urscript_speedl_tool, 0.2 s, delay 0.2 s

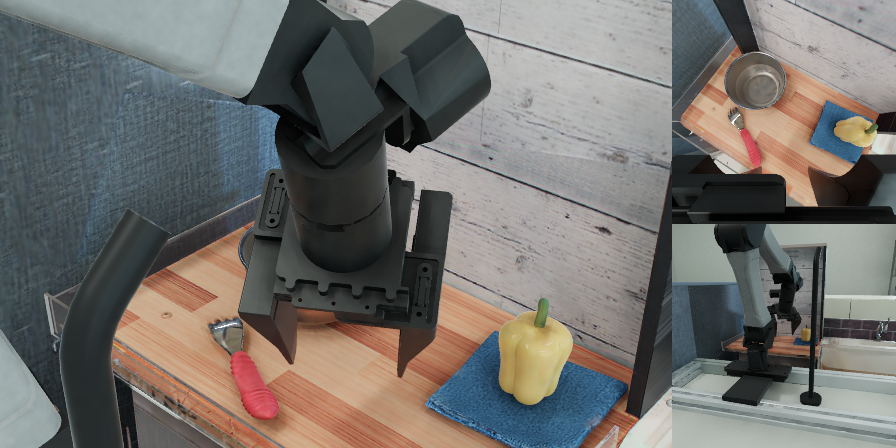R 6 418 528, 9 87 48, 98 0 -18, 70. Camera 487, 0 51 86, 100 0 0

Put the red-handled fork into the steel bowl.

speedl(in_tool([0.010, -0.054, 0.000, 0.23, -0.16, -0.32]), a=5)
rq_move(13)
